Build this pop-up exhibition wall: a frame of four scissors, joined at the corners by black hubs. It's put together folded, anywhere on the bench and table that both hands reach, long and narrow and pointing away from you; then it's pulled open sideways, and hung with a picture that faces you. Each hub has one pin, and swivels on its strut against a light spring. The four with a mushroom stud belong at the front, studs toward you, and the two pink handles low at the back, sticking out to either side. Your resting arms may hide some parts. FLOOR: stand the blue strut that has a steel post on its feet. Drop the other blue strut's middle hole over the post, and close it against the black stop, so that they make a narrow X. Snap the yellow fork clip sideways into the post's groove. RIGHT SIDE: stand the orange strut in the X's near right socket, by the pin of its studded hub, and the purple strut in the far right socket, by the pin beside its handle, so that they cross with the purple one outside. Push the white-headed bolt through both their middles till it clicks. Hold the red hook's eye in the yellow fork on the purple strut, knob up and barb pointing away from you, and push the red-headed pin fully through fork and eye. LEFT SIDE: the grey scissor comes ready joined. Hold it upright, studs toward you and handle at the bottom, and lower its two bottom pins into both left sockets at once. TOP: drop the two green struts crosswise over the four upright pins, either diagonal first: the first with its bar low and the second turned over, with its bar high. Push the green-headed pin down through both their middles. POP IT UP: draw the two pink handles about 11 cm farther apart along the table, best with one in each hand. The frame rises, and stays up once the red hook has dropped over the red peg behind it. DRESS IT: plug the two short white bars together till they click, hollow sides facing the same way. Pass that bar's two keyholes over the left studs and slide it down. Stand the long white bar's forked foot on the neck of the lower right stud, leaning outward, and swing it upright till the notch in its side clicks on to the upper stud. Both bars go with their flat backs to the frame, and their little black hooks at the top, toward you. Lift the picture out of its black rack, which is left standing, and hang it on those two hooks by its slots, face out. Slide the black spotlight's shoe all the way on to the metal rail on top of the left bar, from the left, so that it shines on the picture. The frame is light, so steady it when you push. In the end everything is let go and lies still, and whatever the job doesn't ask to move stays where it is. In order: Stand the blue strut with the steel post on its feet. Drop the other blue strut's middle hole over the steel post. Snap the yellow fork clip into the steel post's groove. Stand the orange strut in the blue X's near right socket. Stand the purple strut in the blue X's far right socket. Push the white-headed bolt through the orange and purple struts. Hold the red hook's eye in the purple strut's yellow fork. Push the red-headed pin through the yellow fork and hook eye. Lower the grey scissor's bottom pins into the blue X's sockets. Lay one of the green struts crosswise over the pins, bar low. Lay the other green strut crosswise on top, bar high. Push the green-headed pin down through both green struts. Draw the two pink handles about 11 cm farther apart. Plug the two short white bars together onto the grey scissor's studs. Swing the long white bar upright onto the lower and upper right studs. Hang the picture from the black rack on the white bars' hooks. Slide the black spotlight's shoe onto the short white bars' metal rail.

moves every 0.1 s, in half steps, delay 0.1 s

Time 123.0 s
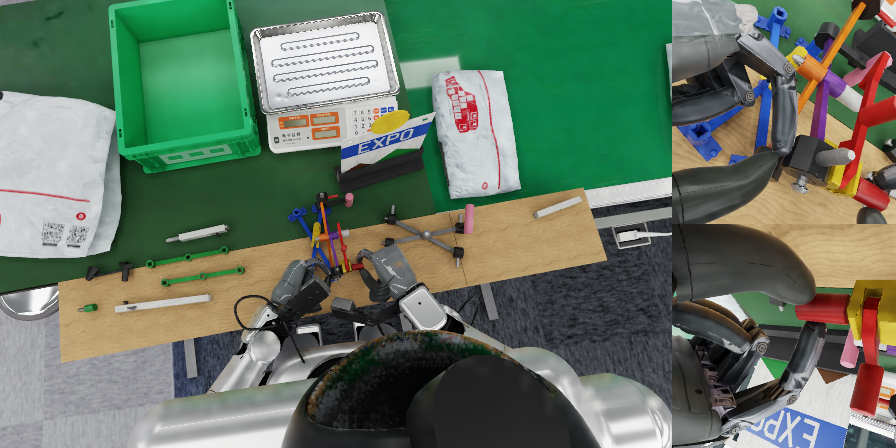C577 R515726277473593525483470594012e600694214 L499727272588543521523501403000e438687189

R494500497
R494500497
R496498498
R496498498
R496498498
R496498498
R496500498
R496500498
R496498498500500500523 L494498497
R496498498498500500523 L488498497
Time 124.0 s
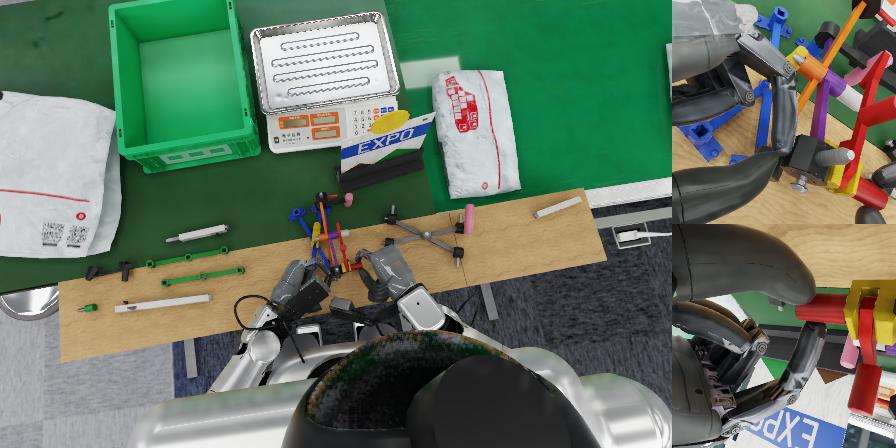C577 R515726277474593525483470594012e599694214 L499727272588543521523501403000e438687189

R501488494498500500516 L477492493
R507478495500502500505 L463490491
R511470491 L463492491
R515464490 L471494492
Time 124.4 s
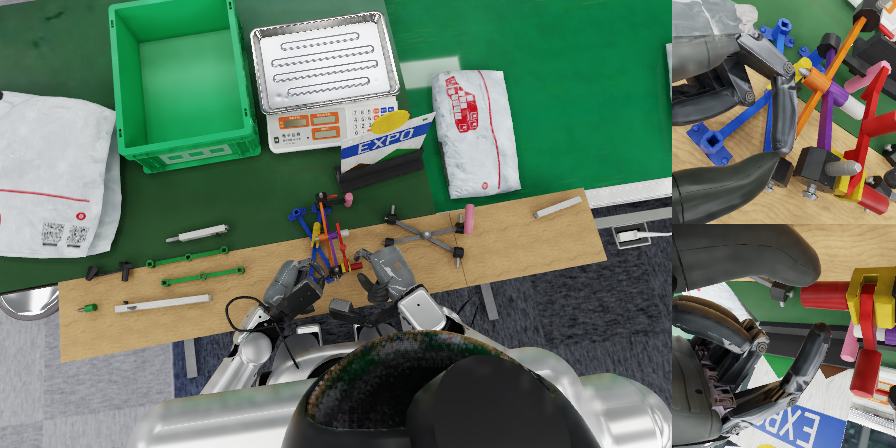C577 R515722276474593525483470594027e601693213 L494724270588543520522501402000e435686187

R531476492498498502500 L482498496
R549490498498496504500 L490502499
R588498503493494505500 L494502499
R618496505491492507500 L494502499
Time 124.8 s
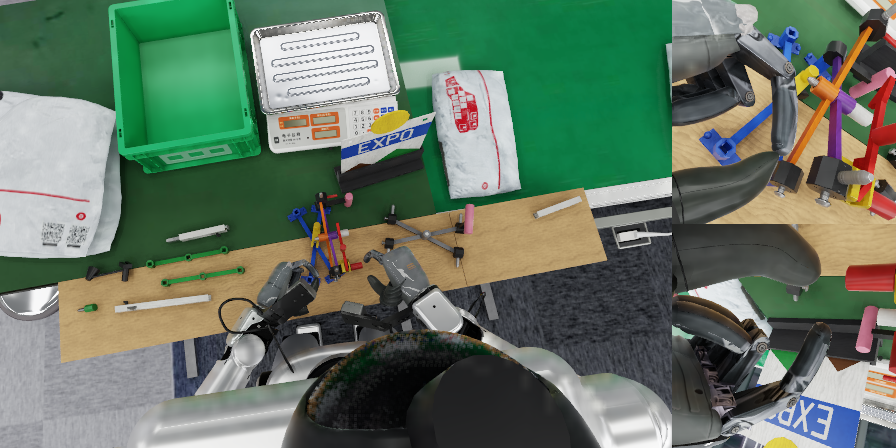C577 R521718275469593522482472594028e608690212 L493723270588543520522501402000e433686185

R640500511489494507500 L496502500
R643502514487496510500e606426493
R646506524485498510496e591424499
R646512528483500510500
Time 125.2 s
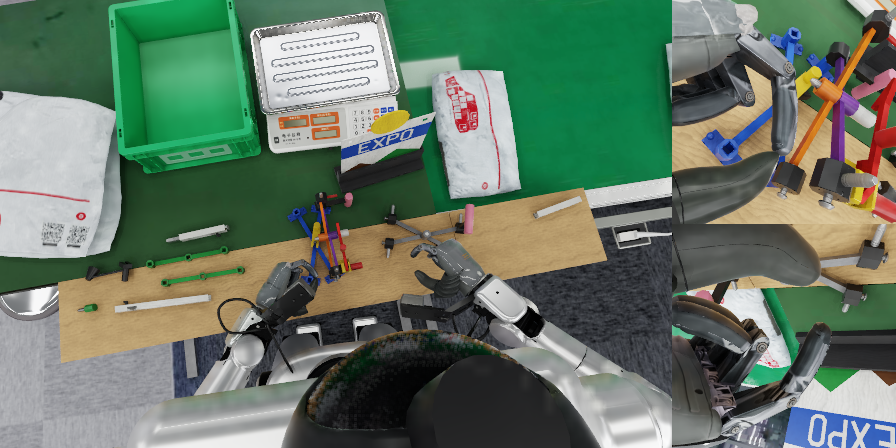C577 R548716278458590512481478596028e628678211 L492723270588543520522501403000e433686185

R640516541484504514500
R635522549484508518500
R619534563481518522500
R601544577481526526500
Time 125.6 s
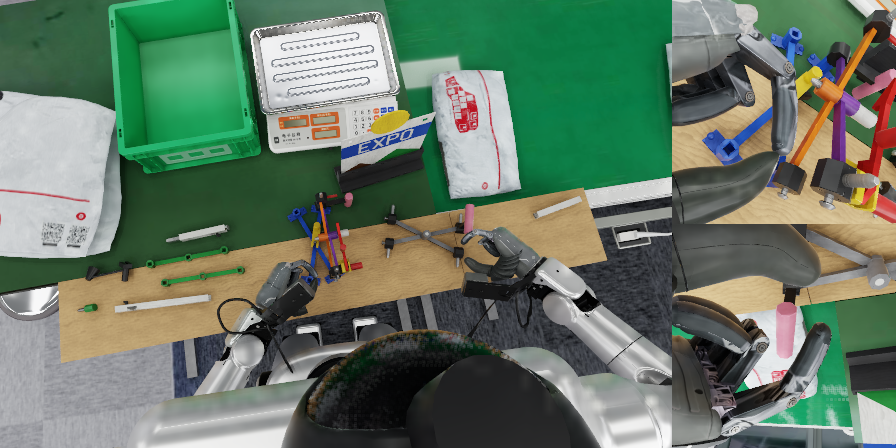C577 R578721288444583502489490599028e637670215 L492723270588543520522501403000e433686185

R559552578484530528500
R525556574488532529500
R494542548493524521500
R483526526497514512500
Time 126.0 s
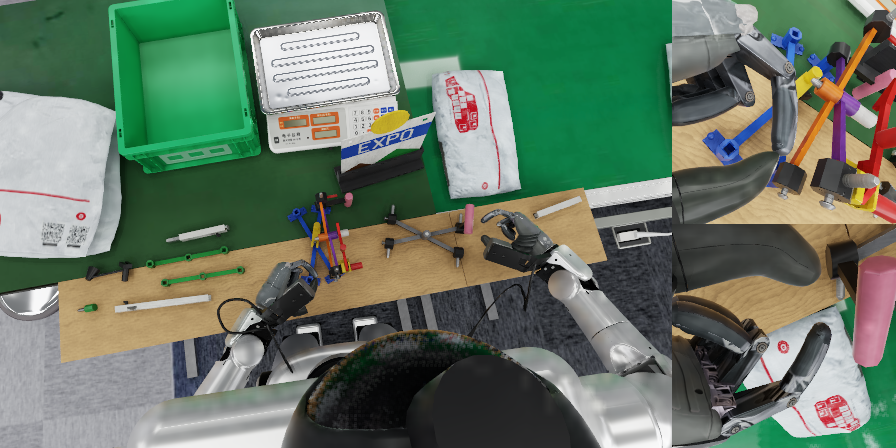C577 R586732301431572508510499599027e630678220 L492723270588543521522501403000e433686185

R489510511497506506500
R498502504
hold
hold
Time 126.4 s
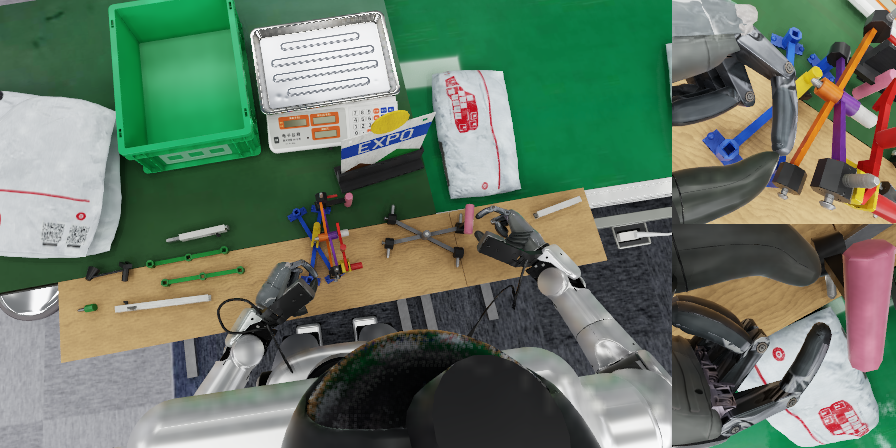C577 R584733302429570509513501599027e627681221 L492723270588543521522501403000e433686185

R496506503
R489510505
R479518504502500500500
R473524505
R471526505
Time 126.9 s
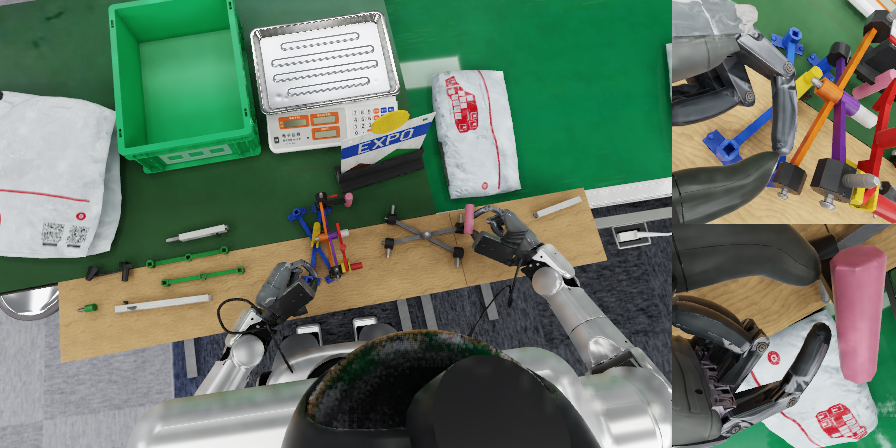C577 R581737303429570509513500599027e624683223 L492723270588543521522501403000e433686185

R473522505
R481514504
R490508503
R496504500500500500474
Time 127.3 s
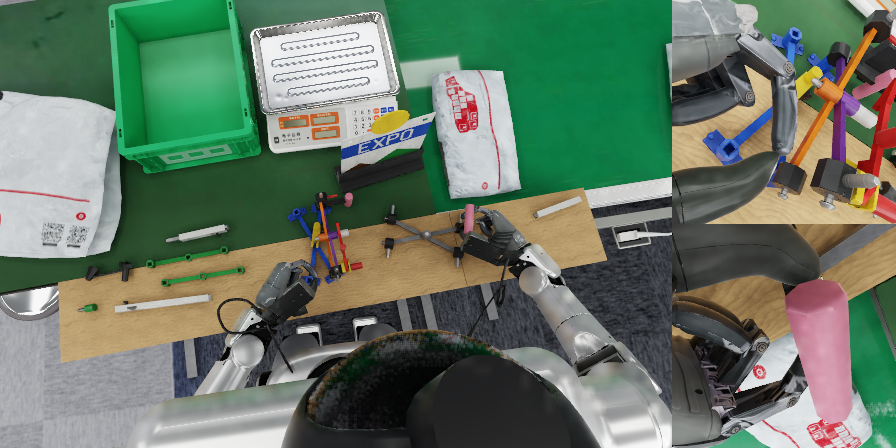C577 R578740304429570510513500599027e620685224 L492723270588543521522501403000e433686185

R498502500500500500474e507496507
Re507494507
hold
hold
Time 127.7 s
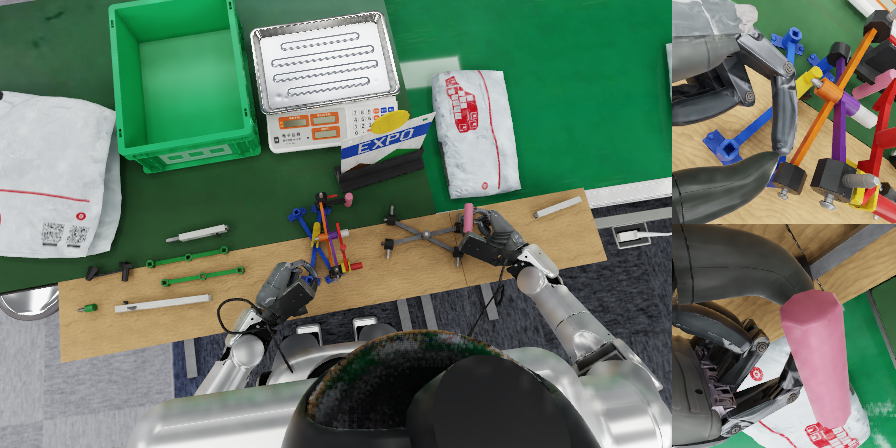C577 R577740304429570510513500599007e621685225 L492723270588543521522501403000e433686185

R502494500
R502488500
R502472498
R502460498
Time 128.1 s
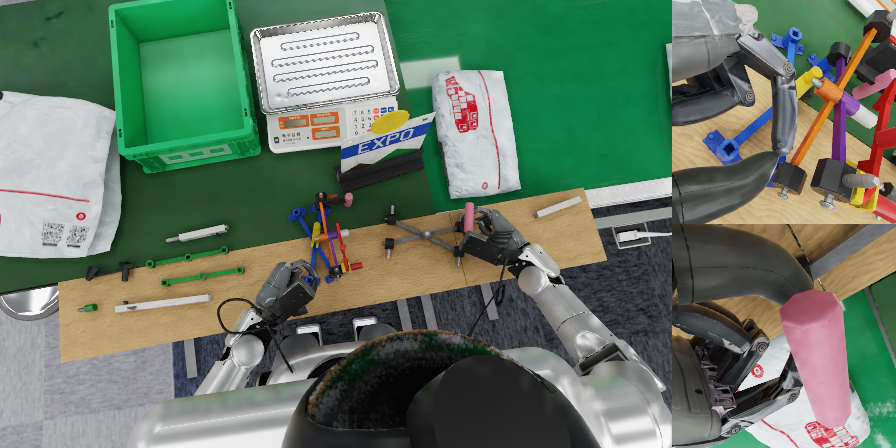C577 R577737304429570510513500599007e622684224 L492723270588543521522501403000e433686185

R502462498
R500472498
R500486498
R502494498
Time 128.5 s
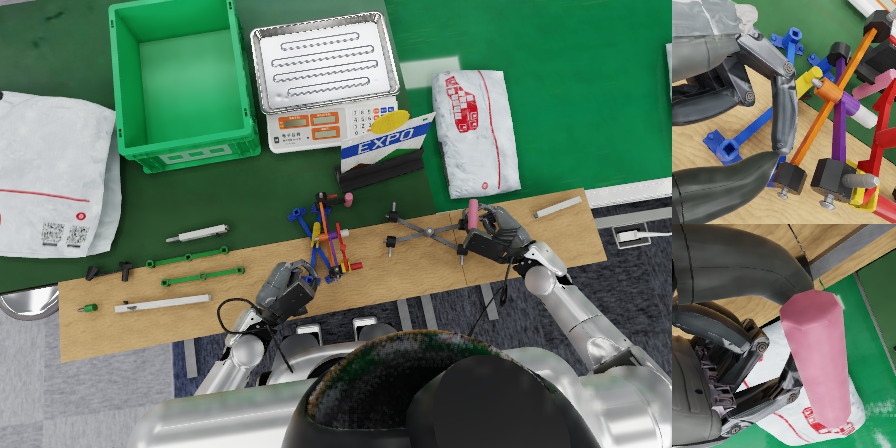C577 R577731304429570510513500599007e626682222 L492723270588543521522501403000e433686185

hold
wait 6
L504494502505506507500
L505488505508512513500
R500488504498494502496 L513474510517526526514
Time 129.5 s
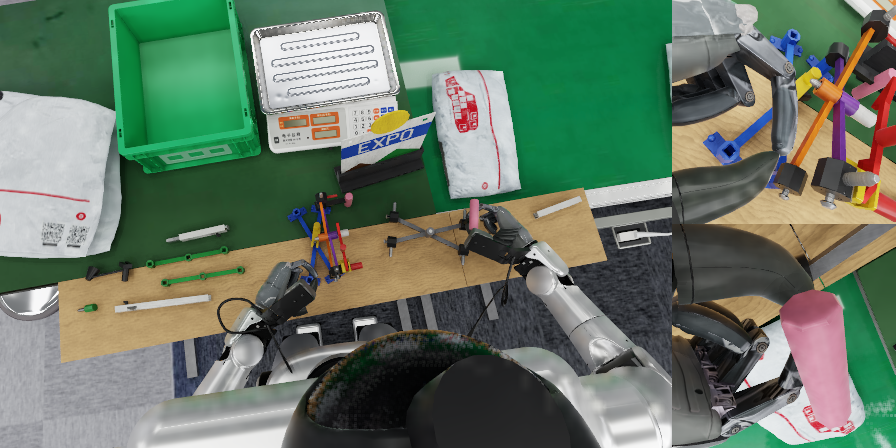C577 R577731304429570510513500599007e626681223 L492723270587546519520503402000e431686186

R501478508496488503496 L516464516526538535508
R500452518489476507496 L515456522532542538507
R497434526481466508496 L515456524531544542505
R486422533477460505496 L517454524531546542507
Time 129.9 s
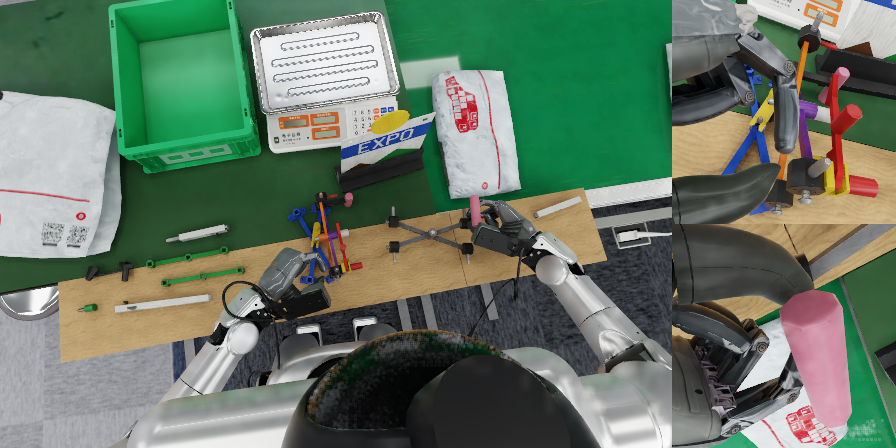C577 R577724305425566490497511599007e630677229 L497716272574567504485522404008e423686197

R472424533473456503496 L515452528533544542507
R450430528474460499496 L515452528533544542509
R437440522476466497496 L517450526533544540507
R420454510478472497496 L517450528533544540510
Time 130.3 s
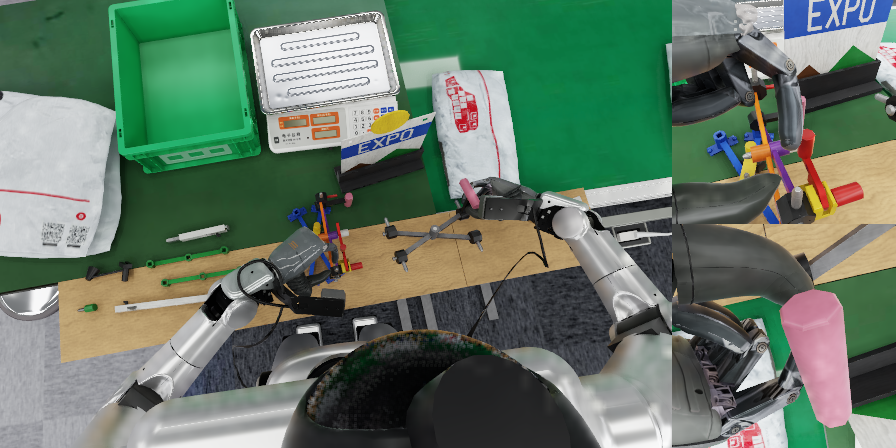C577 R568711309434560455469533589007e630673244 L501707275551586500447531421017e418683216

R413464503478476495496 L519450528533546542508
R408472495482478496496 L521448529535546541508
R406476492484482496496 L523444529536546539506
R407482488484484496496 L521448527532542538500
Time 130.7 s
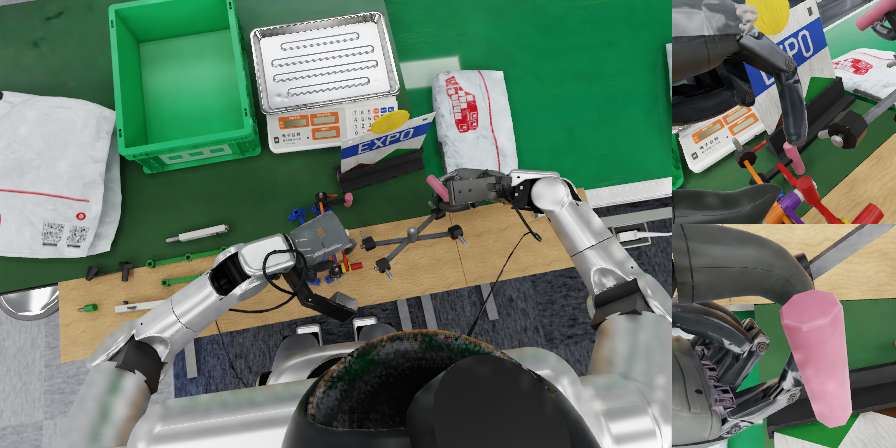C577 R551707308444554437459548578007e621674254 L505699278523597507416524451026e418675236

R405484486486486496496 L521450527532540538500
R407488485486488496496 L518462520525530527500
R407490483486488498496 L514470518518520518500
R415494484488492499496 L505486509507510511500
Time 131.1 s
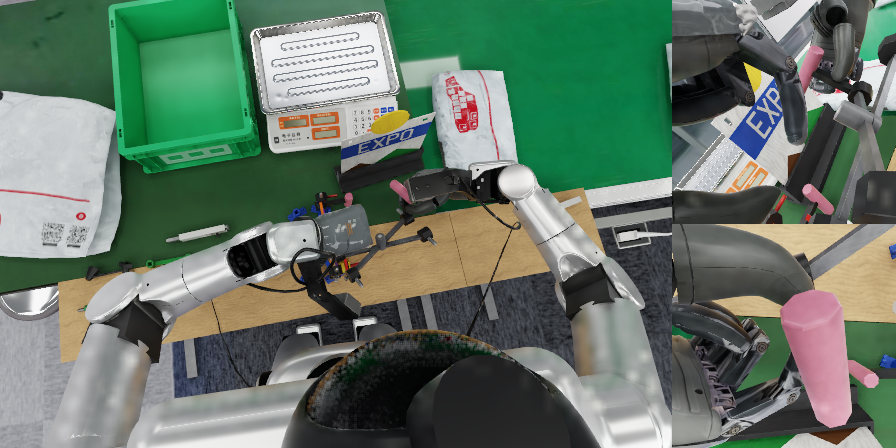C577 R533705304452549427455557568007e611677261 L508692282506598520404511473026e422665251

R423496486490494497496 L503492506
R445498489494494497496e471494523
R463496493e485490520
R486496500
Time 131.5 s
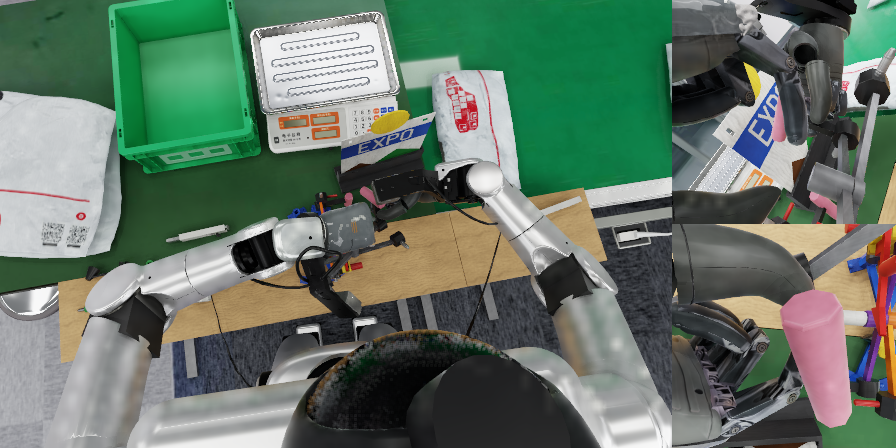C577 R521705302455546423454561564007e603678264 L508691282505598520404510475026e423663254

R494498501
hold
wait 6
L500508500
L498514500502500498500
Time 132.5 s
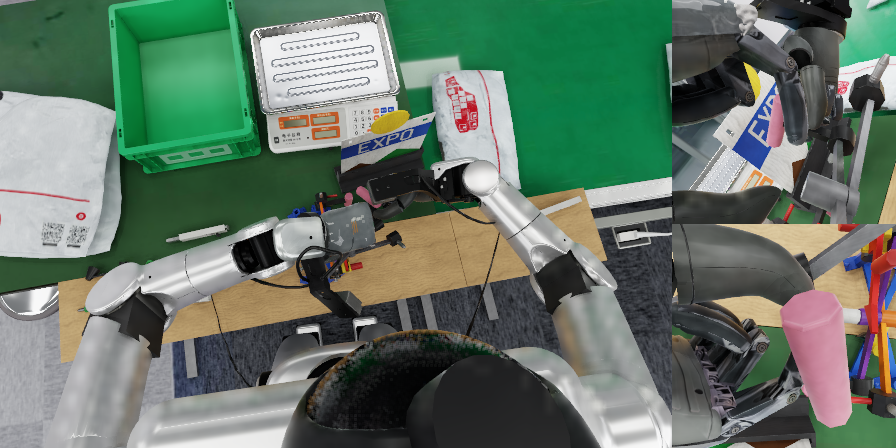C577 R520705302455546423453561564007e603678265 L508692283505598520404510475026e423663253

L498524502
L498530502
L498528502
L498516500e504516486
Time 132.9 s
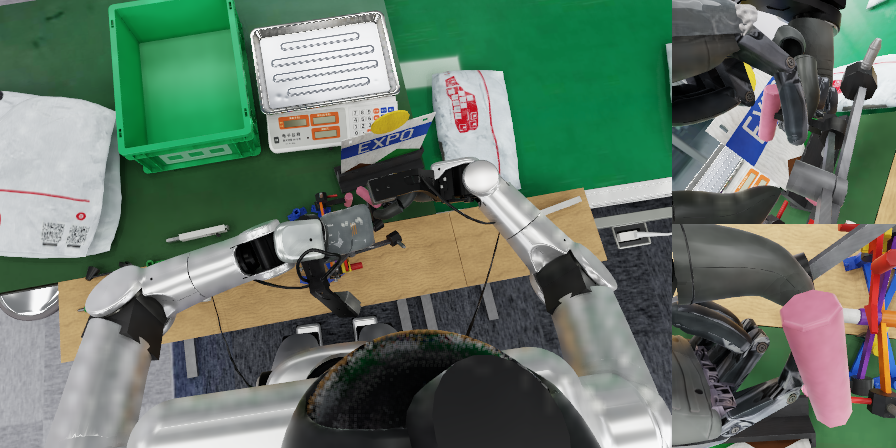C577 R520705302455546423453561564007e603678265 L508696283506597522404511475026e423665252

L498514500e504516484
L502514500500498498500
L502514502
L502514500
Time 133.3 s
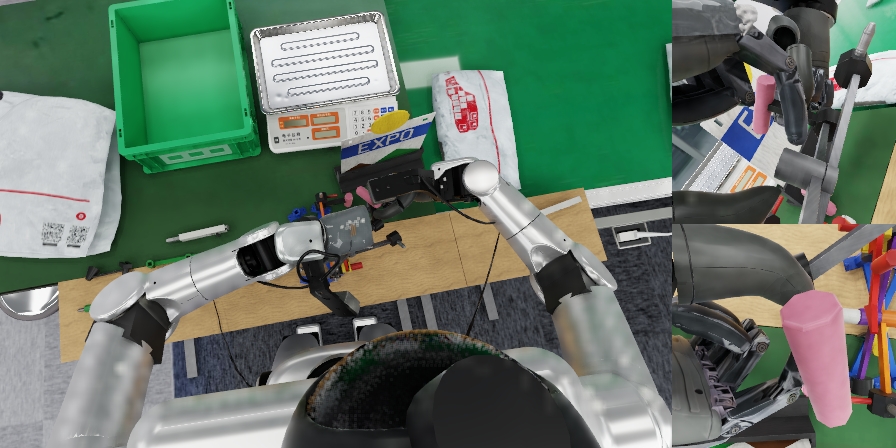C577 R520705302455546423453561564007e603678265 L508698283506597522404511475026e423666251

L500512500
L502510502
L502510502
L500506500500500500472
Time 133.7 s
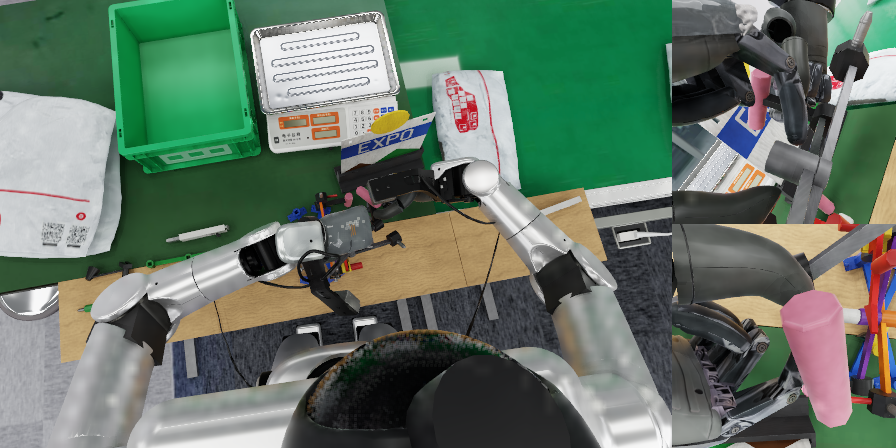C577 R520705302455546423453561564007e603678265 L508700284506597522404511475026e423667250

L500504498500500500472e503510490
L500502498500500500487e503508492
L502502498498498498487
L502500498498500498487
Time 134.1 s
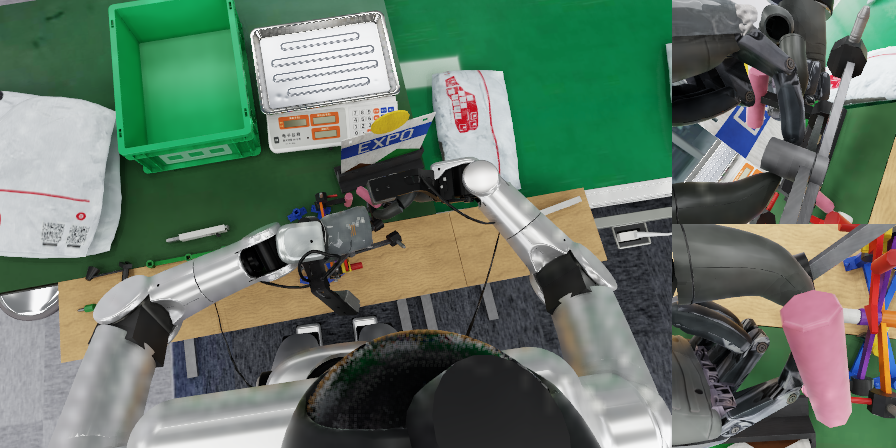C577 R520705302455546423453561564007e603678265 L508701284505597522404511475016e424668249

hold
hold
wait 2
R500498500498500500518
R500498500498500500518
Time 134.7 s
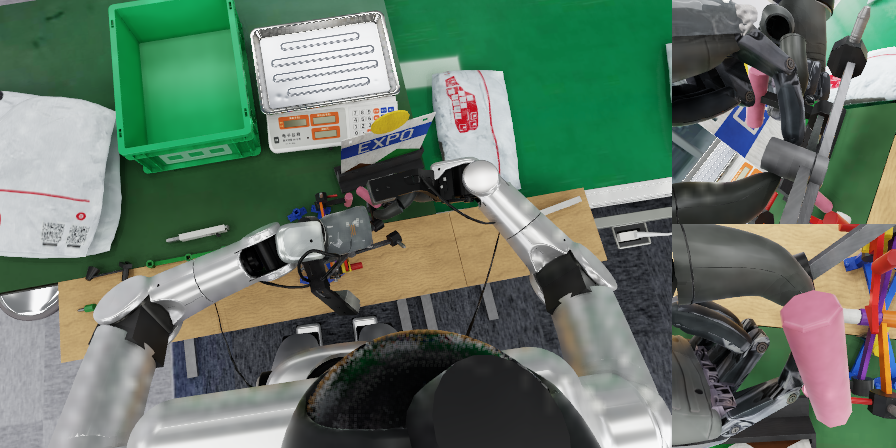C577 R520705302455546423454562564007e603678265 L508701284506597522404511475016e424668249

R500500500500500502512
hold
hold
hold
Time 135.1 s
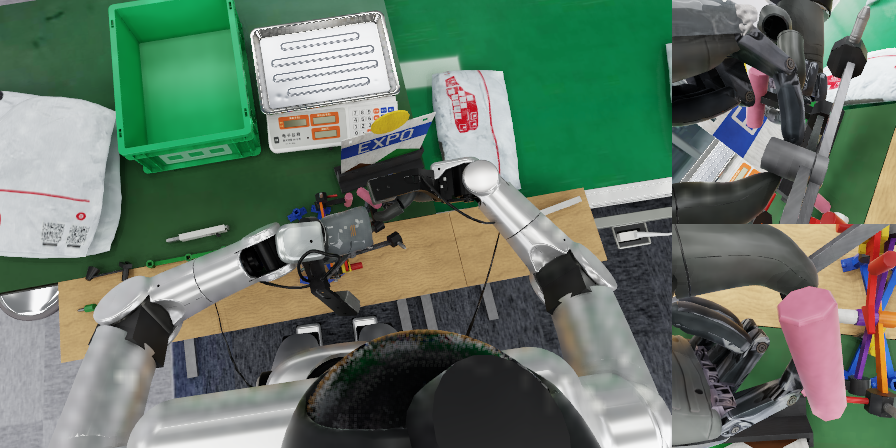C577 R520704302455545423453561564017e603678265 L508701283506597521404512475016e424668249

hold
R503498504
R507494509
R510488517
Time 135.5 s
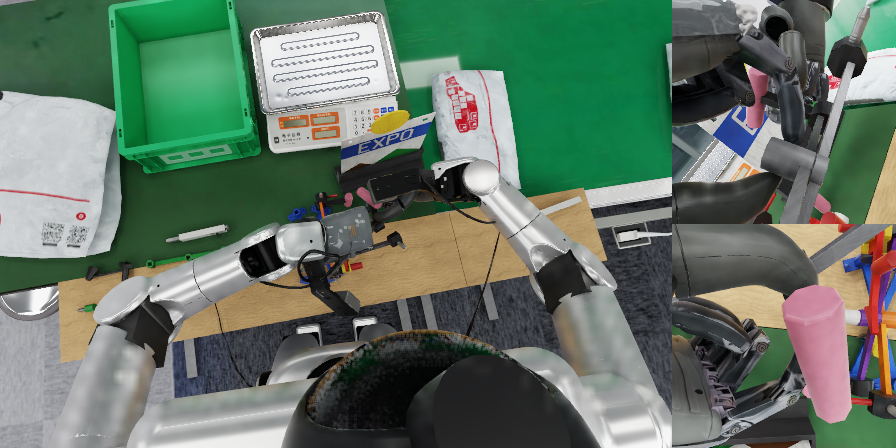C577 R521705302455545423453562563017e603677266 L508701284506597522404512475016e424668249

R511486522
R511488522e510478519
R510490517e512478518
R510494513
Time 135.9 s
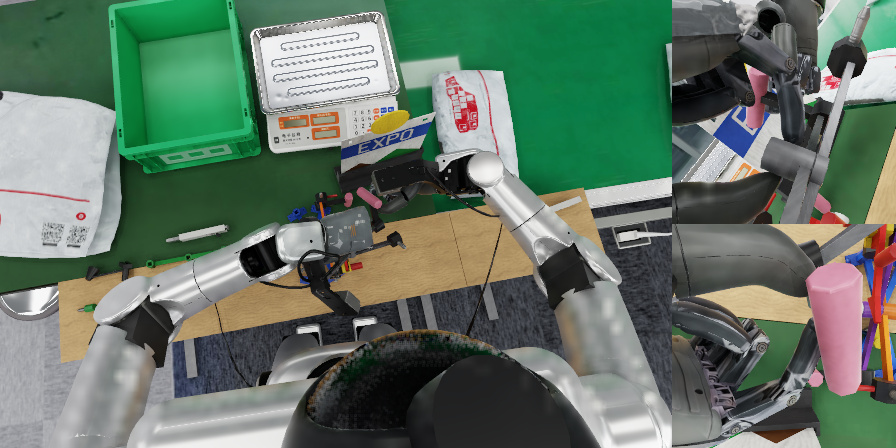C577 R523702306455545423453561563017e603675268 L508701284506597522404512475016e424668249

R507494511
R507494509
R507494511
R507494511
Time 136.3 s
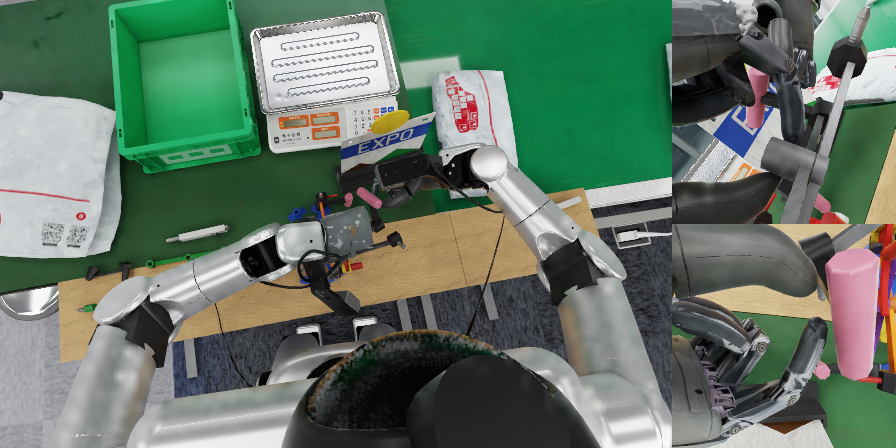C577 R524701308455545423453561563017e604673270 L508701284506597522404512475016e424668249

R505496507
R502498502e505490507
hold
hold
